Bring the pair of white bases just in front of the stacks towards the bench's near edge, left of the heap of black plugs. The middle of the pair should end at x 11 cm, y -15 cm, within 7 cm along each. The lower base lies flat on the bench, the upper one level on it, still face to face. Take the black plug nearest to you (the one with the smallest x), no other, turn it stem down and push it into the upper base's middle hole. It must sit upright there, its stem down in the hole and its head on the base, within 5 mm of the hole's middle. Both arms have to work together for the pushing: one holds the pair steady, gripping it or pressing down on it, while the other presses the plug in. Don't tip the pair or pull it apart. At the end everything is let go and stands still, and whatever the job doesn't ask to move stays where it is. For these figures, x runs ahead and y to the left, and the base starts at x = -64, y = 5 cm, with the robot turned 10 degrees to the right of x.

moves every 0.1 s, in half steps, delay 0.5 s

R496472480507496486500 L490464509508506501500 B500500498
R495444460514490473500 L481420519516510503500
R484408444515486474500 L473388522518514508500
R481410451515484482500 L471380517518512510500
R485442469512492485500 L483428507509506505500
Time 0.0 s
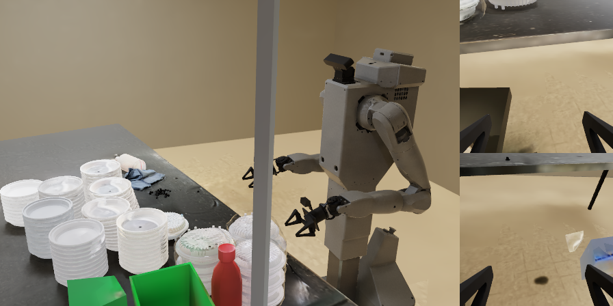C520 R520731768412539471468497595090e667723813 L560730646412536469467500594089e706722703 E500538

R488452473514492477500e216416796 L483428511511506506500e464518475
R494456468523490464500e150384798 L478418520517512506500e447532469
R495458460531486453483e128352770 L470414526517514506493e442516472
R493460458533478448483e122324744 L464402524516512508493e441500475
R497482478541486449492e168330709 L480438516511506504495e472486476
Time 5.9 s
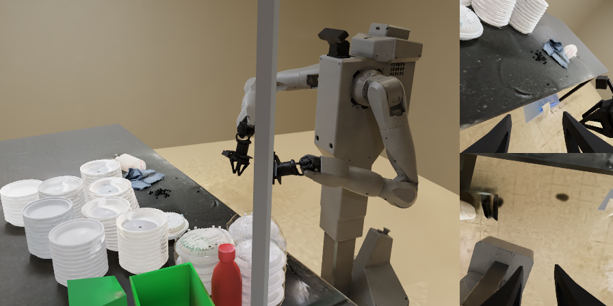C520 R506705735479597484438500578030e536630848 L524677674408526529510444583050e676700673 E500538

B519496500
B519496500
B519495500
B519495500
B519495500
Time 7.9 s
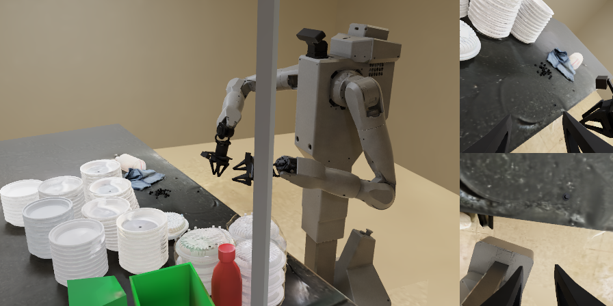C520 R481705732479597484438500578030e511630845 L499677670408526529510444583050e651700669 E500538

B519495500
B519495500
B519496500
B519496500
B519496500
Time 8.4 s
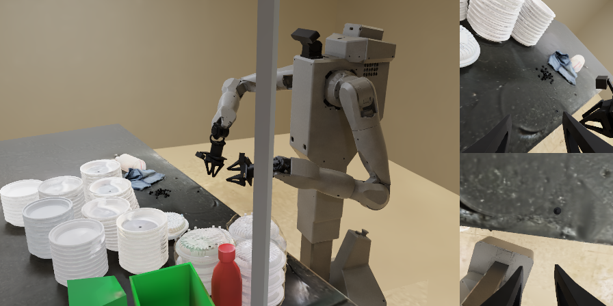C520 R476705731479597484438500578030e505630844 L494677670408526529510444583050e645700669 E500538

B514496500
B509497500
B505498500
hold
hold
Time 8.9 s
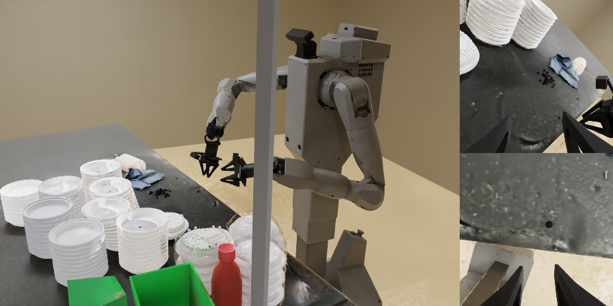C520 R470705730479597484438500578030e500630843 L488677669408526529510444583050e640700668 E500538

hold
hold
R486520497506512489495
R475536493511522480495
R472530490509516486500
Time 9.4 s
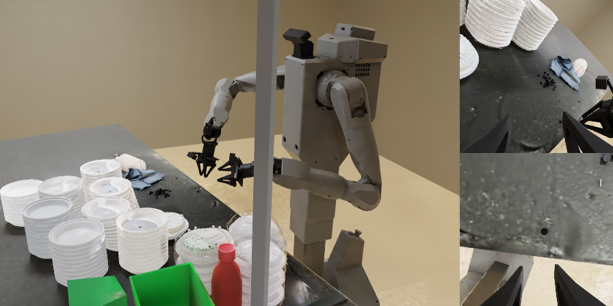C520 R467705730479597484438500578030e496630842 L486677669408526529510444583050e637700667 E500538

R478518484505510491495
R476510483504510493495
R482520492506510494500
R487514494504506495500
R494510494
R501516498
R504518499
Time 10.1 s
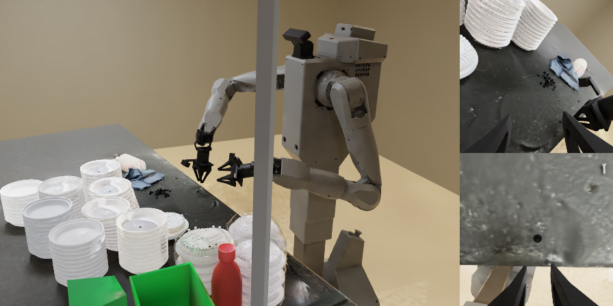C520 R462714730491599494450501587020e493629835 L485677669408526529510444583050e637700667 E500538

R504518499
R504516499
R504516501
R504510501
R502504501e505510498
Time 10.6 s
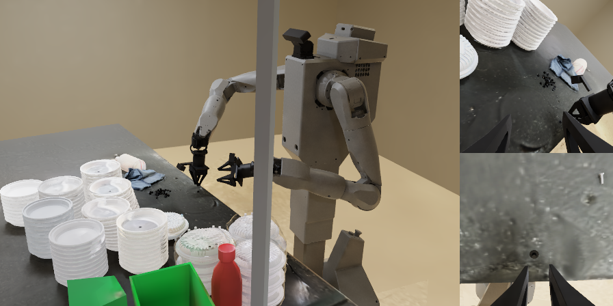C520 R460717729492600495453501588020e491629832 L485677669408526529510444583050e637700667 E500538

Re503510499
hold
hold
hold
hold
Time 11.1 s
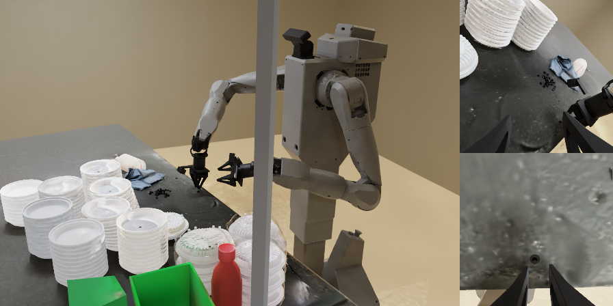C520 R461720729493600494453502588020e491630831 L485677669408526529510445583050e637700667 E500538

hold
R503504499503502499500
R503510499
R503512497
R502508494
R499508496500502500500
R501508496
R501506496
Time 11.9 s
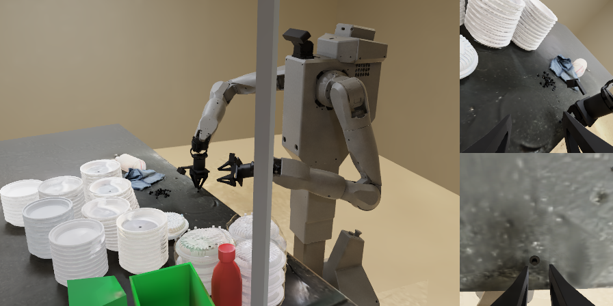C520 R461722730493600496453500588020e491632831 L485677669408526529510445583050e637700667 E500538

R501504496
R501504498
R501506498e506516500
R503506499e508518501
R506510500
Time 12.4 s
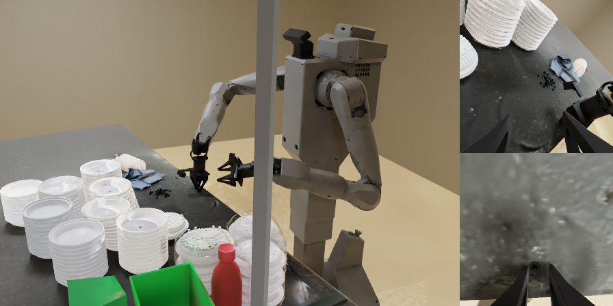C520 R461723729493600497453500588020e491633830 L485677669408526529510445583050e637700667 E500538

R500500500
R500500500
hold
hold
hold
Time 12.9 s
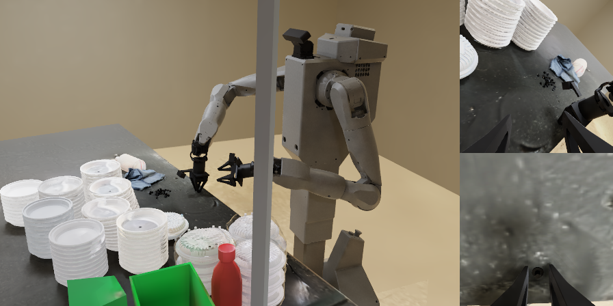C520 R461724728493600496454501589020e492635829 L485677669408526529510445583050e637700667 E500538

R500498500
R502494501
R500492500
R499490502
R500490500
R502494501
R501494498
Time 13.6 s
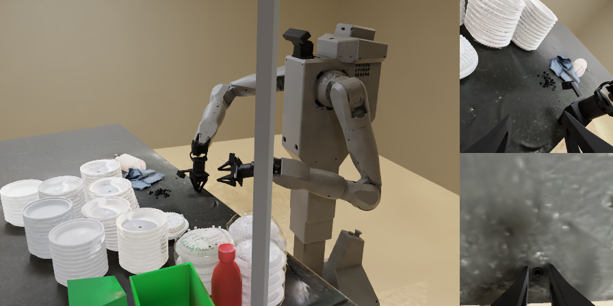C520 R461724728493600496453500588020e492635829 L485677669408526529510445583050e637700667 E500538

R500494500
R500494500
R500494500
R501494498
R501496498
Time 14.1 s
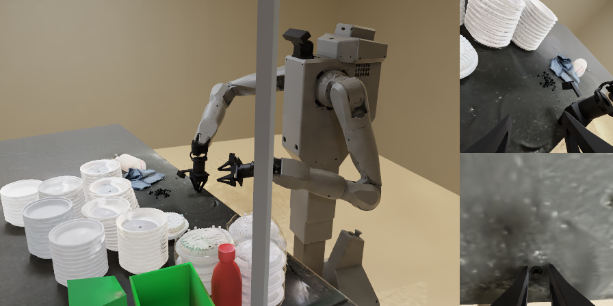C520 R461724729493600496453500588020e491634829 L485677669408526529510445583050e637700667 E500538

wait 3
R500496500
R500496500
R500494500
R500496500
R500496500
hold
hold
R501498498499500502495
R501498498499500502495
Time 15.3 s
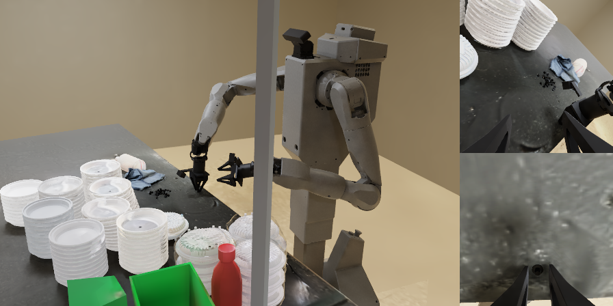C520 R461723729493600496453500588020e491633829 L485677669408526529510445583050e637700667 E500538

R500498500500500500494
R499500502500500500495
R499498502500500500495
R500498500500500500495
R499498502500500500495
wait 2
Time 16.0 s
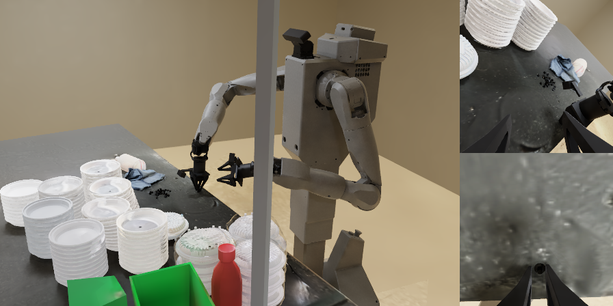C520 R461723728493600496453500588010e491633829 L485677669408526529510445583050e637700667 E500538

hold
R500498500500500500507
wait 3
R499478497496500499500 L492500504510508497500
R499456496494500498500 L485500507517516493500
R498446489484500497500 L478500507520520492495e469490441
R494444479476498496500 L477498505519518494495e473484425
R497454478469498492500 L480502504517520493494
R499460478467498491500 L477504499517520493500
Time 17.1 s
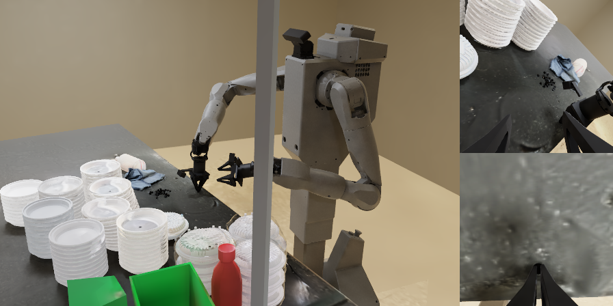C520 R461723728493600496453500588004e492633830 L485677669408526530511443582050e636699665 E500538

R501464479465498490500 L477500507519520494495e468480434
R503466480465498490500e526516534 L478498507519520494500e472472421
R505468480466498488500e528520531 L480502502517522493495
R507474479466498488500 L476502490517518493500
R509478480466498488500 L477500500519518494500e464472439
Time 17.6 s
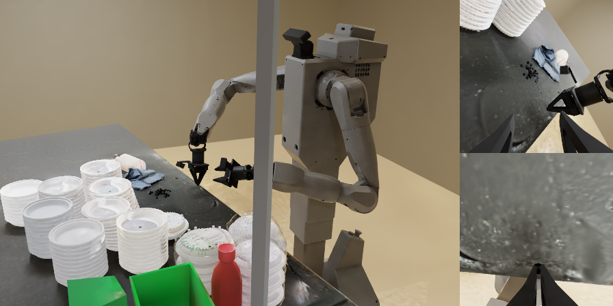C520 R461710722499596473453524585004e494630836 L481678671417525550519428567042e629698655 E500538

R503474478466498488500 L479498512521520494500e465464429
R497470478465500490500 L480504502517522493495e463462428
R496470475465500490500 L475500485515518493495
R500472475466498488500 L476496496517518493494
R498474474466498488500 L478496509519520494500e454468455
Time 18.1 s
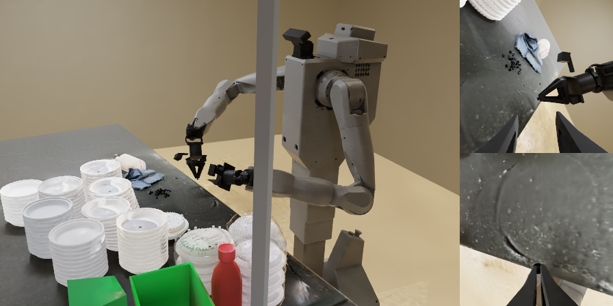C520 R463700715509582443455555570004e498633843 L476679674429517568525416548037e620694643 E500538

R498472474465500490500 L478500514519518494495e456462449
R499472472465500490500 L477498499513516494500
R501472471465498490500 L474488491511510498500
R501474466465498490500 L481490513511510498500e464470471
R502470465463498490500 L488498528508508496500e472472471
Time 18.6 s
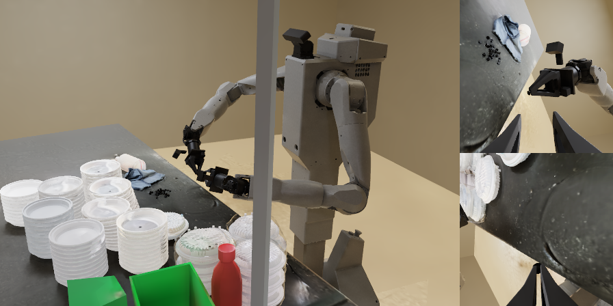C520 R462692708518558420461578548004e501636845 L472680677444507583527407526029e610688632 E500538

R503472467465498490500 L488498523503506497500
R503488478481498494500 L488488504
R505494479485498495500 L489490509504502501500e483474475
R505488474480498495500 L492494518504504499500e481470468
R505486474479500495500 L493498514
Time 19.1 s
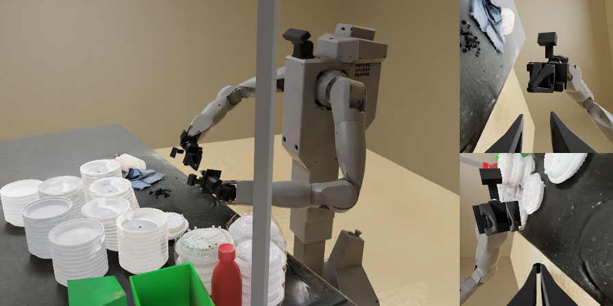C520 R461683702522527406468593519004e503641843 L469681682455501589525404513026e601682625 E500538

R508496475487500495500 L488488498502500501500
R507498479491498497500 L492492504e484472473
R505496480491498497500e504522482 L495498509e484464467
R505494480491500497500e506522483 L494496504498502499500
R508498482491500497500 L487482494
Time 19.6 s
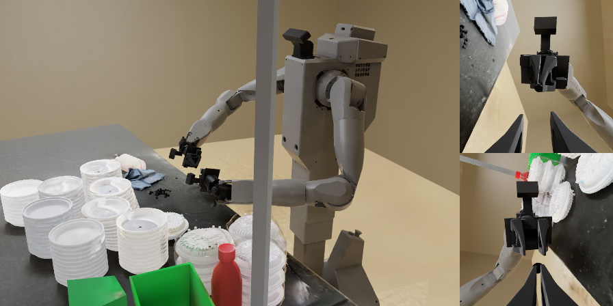C520 R462680696524507403473596500004e503647838 L467681686457499590524404510026e597677620 E500538

R511504487492498497500 L492488504502502501500e482472477
R505502491 L496496505e486474478
R502500494 L498496495
L491486484
L498498493
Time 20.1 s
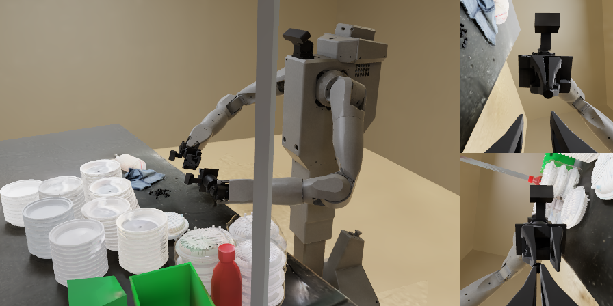C520 R463678692525498403476597492004e504651835 L466680688458498591524403508026e595673616 E500538

hold
hold
hold
hold
hold
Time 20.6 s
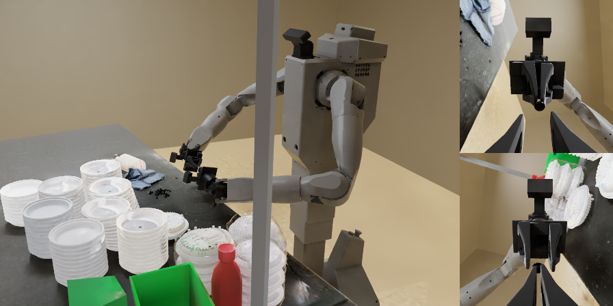C520 R463679692525497403476597491004e504652834 L465680689459497591524403508026e593671615 E500538

L497496503
L493494508
L490492509
L490494511e483472482
L494494513e482468477
L494490504
L489482490
L496492501
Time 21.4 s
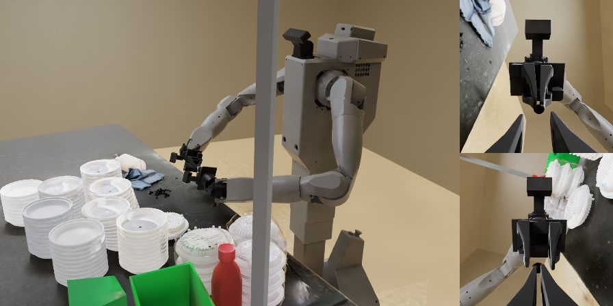C520 R463679692525497403476597491004e504652834 L464679689459497591524403508026e592670614 E500538

L499496504e491476484
Le493476483
L498492495
L493484489
L499494497
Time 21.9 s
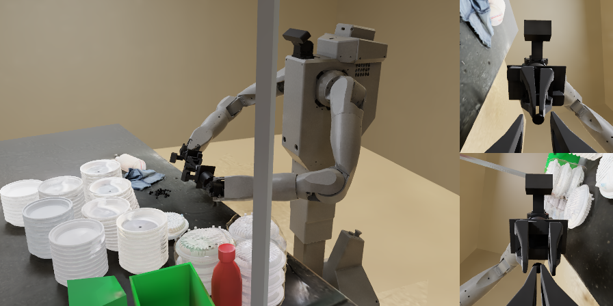C520 R463679692525497403476597491004e504652834 L463679691459498591524403508026e589667612 E500538

hold
hold
hold
hold
hold
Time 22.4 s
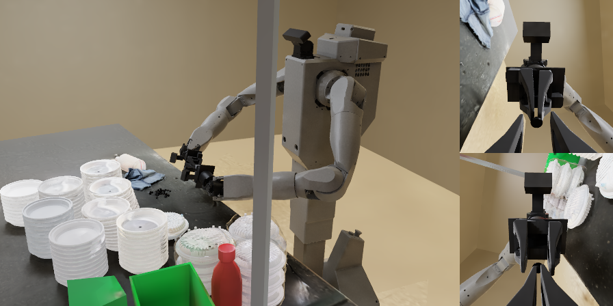C520 R463679692525497403476597491004e504652834 L463679691459497591524403508026e588665611 E500538

hold
L501498498
L501498496
L501498496e496480486
Le494480485
L498492495
L494486494
L496490499
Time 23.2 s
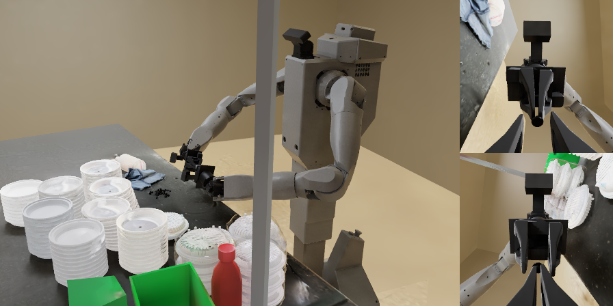C520 R463679692525497403476597491004e504652834 L463679691459497591524403508026e588664610 E500538

hold
hold
hold
hold
hold
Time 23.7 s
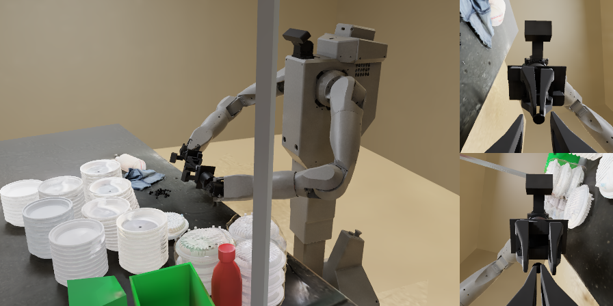C520 R463679692525497403476597491004e504652834 L463679691459497591524403508026e588662609 E500538

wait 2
L499498502
hold
Le494484492
Le494484492
L497494497
L498494495
hold
L503504503
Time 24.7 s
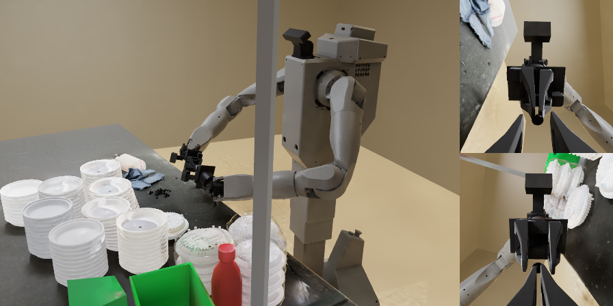C520 R463679692525497403476597491004e504652834 L463680692459497591523403508026e587662608 E500538

hold
hold
L498496499
hold
hold
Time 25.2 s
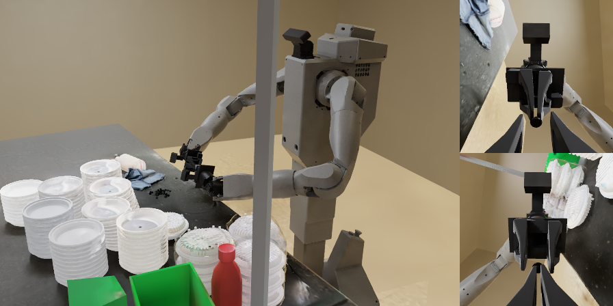C520 R463679692525497403476597491004e504652834 L463679691459497591523403508026e587661608 E500538

hold
hold
hold
L500498500500500500495
L500498500500500500495
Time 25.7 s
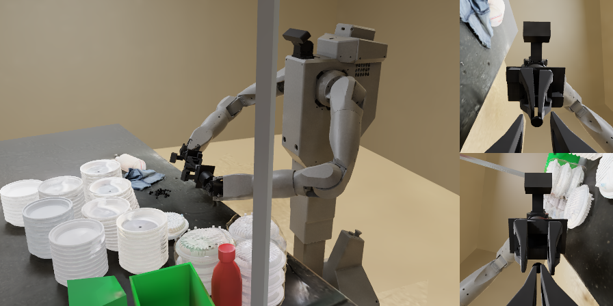C520 R463679692525497403476597491004e504652834 L463679691459497591524403508026e587661608 E500538

L500498500500500500491
L500498500500500500491
L500498500500500500491
L500498500500500500493
L500498500500500500495
L500498500500500500495
L500498500500500500495
L500498500500500500495
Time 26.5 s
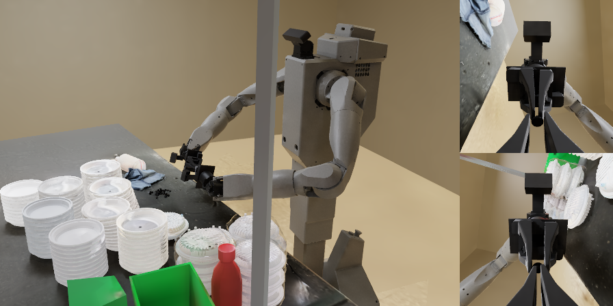C520 R463679692525497403476597491004e504652834 L463679691459497591524403508011e587661608 E500538

L500498500500500500506
hold
hold
hold
R500498500502500501514
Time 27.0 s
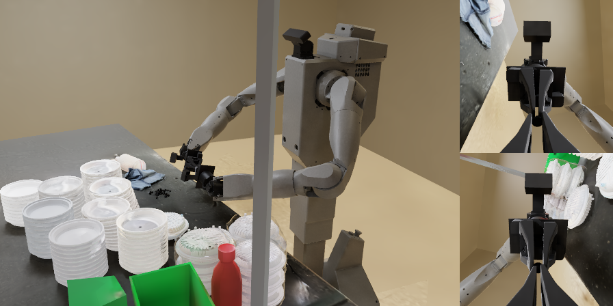C520 R463679692525497403476597491004e504652834 L463679691459497591524403508010e587661608 E500538

R500498500500500500506
hold
hold
hold
hold
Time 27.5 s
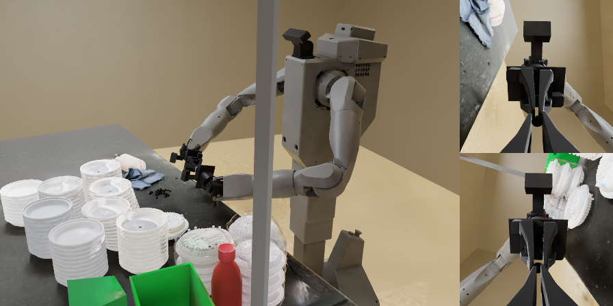C520 R463679692525497403476597491008e504652834 L463679691459497591524403508010e587661608 E500538

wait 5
R499498504
R498498506
R497498508 L501498496
R497498509 L503498491
R494498519 L507498486496500499500e504476482
R490498530 L509498480492500497500e505468474
R486510516505508498500 L509492474484500497500
R484518497508514494500 L509484474478502497500
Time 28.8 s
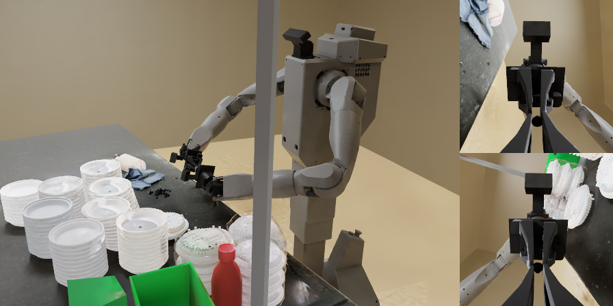C520 R463679692525497403476597490009e504652834 L463679691459497591524403508010e587660607 E500538

R488524479508518490500 L513484479478504497500
R496520469506516489500 L514486477478502497500
R497522459506518489507e520540479 L514492477479502495500
R497522454506520489507e524548474 L518494479479504495500
R500528451506520489508 L515492480479504495500e503452473
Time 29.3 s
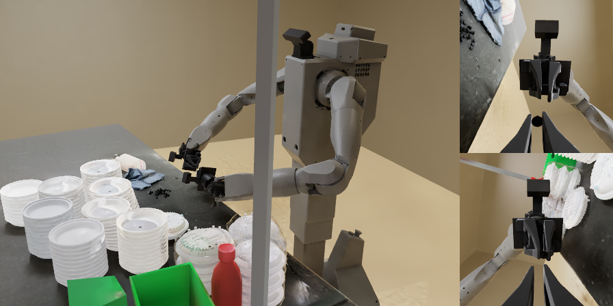C520 R459681695520500402477597495009e505652836 L465681686459508591521404518010e588655603 E500538

R509540450508518488505 L515490480478502497500e501450473
R502532452508520488506e529552464 L510484476476502496500
R497522453506520489500e535560459 L509478474478502497500
R498526451505522487505 L512486479478504497500
R507540448507520486500 L515490480479504495500
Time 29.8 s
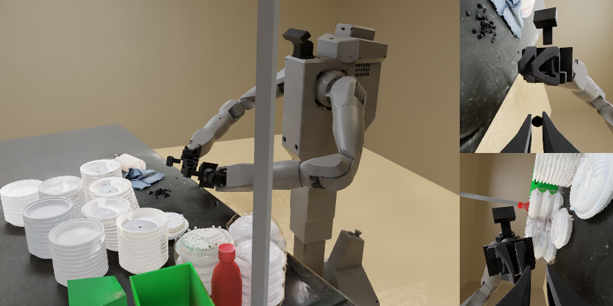C520 R455688685500506400485599506018e509660831 L469681681462530588516409538010e590647597 E500538

R508534452508516488506e538556450 L515494482480502495500e499458483
R498516461505514491500e545558450 L511492485484502497500e498456482
R498514470503514492500 L506486483485502499500
R512522479502506494500 L499480489491500501500
R512520483504504495500e535534472 L504488495494502500500
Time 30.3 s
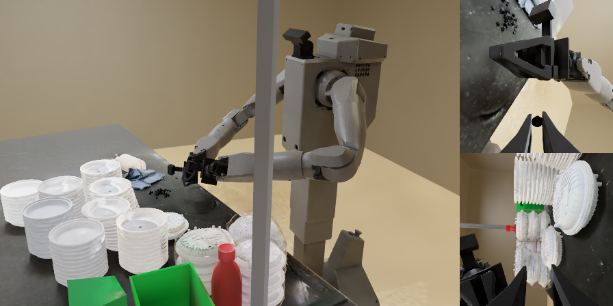C520 R453694675484513402496599514025e514670823 L471679676465547581514417554010e590639593 E500538

R498510487503506497500e539538467 L508496496494502498500
R499510485500508494500 L506498494492502497500e494470492
R518522479502504494500 L506496496492502497500e495466490
R508514484503504497500 L501486492494500500500
R500508487503506497500e533526467 L496480492495500502500
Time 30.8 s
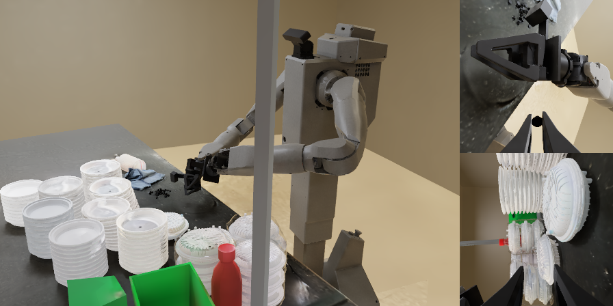C520 R453697669476518405501598518029e520679814 L473678673467556576513423562010e590632590 E500538

R497506490e539530465 L502490494
R508506488 L503496499e498482495
R524514487 L504498501e497484497
R507506498 L500492500
L496486501
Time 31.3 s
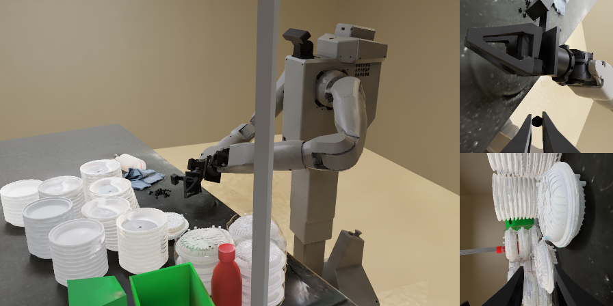C520 R449698667469520407505598520029e526684808 L474678671469561573512426566010e589628589 E500538

L504500501
L504504501
hold
hold
L500496500
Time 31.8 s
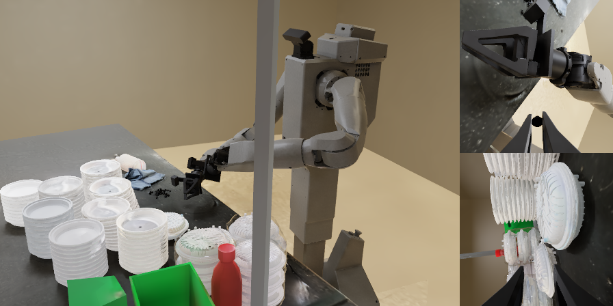C520 R452699664470520407507598519029e529687805 L474678671468561572513427567010e589627589 E500538

hold
hold
hold
R489522488
R476548477500504500500
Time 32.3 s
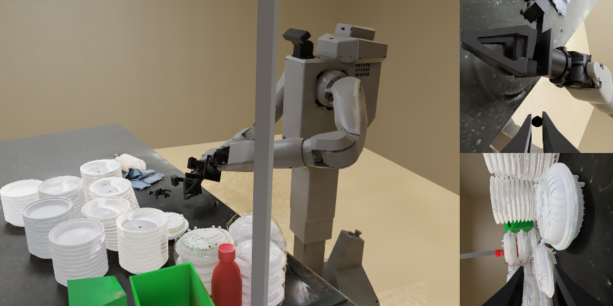C520 R452699664470520407507598519029e529688804 L474679671469562573512427567010e589627589 E500538

R477546481e513512456
R489534471e517514451
R490526467496500499500
R490538473
R492524474
R491508471
R488502473
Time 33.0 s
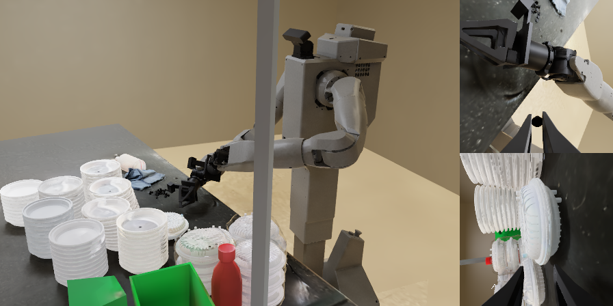C520 R447708662468520408506598519029e530688799 L475679671469561573512427567010e589627589 E500538

R493494478
R498494480
R499498483
R498498480
R499494483e504500482
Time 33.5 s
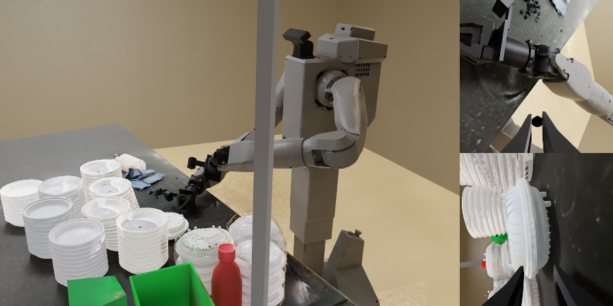C520 R444716657467522408508598520029e530689791 L475679671469561573512427567010e589627589 E500538

R499494485e506500483
R499494485
R500498487
R501496490
R501492492
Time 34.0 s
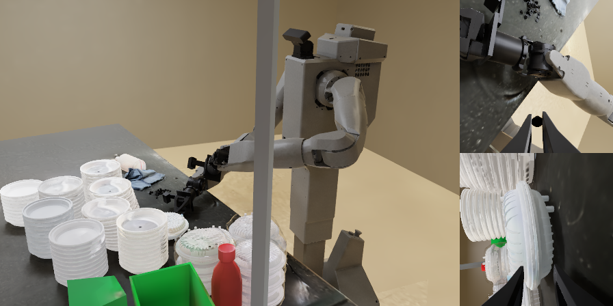C520 R442716653467521408507598520029e529689787 L475679671469561573512427567010e589627589 E500538

R500492494
R501494496
R501496496
R501496496
R501496496
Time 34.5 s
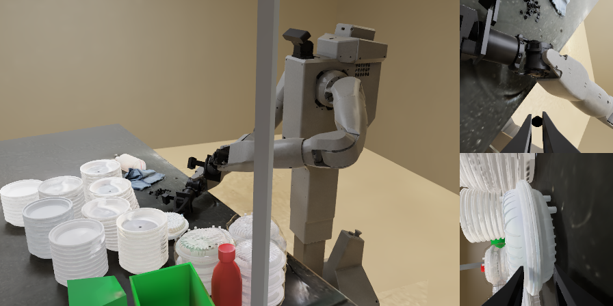C520 R442716652467521408508598520029e529689784 L475679671469561573512427567010e589626589 E500538

R501496498
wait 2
R501496498498502499495 L499500502494500498500
R499496496498502499495 L496502505492500497500
R500496494500500500495 L496500507492502497500
R498496495 L496500511492502497500
R496498499 L497504509491502497500e481478500
R496496499 L499504510492502499500e481476500
L493494508491502501500
L489488509491500501500
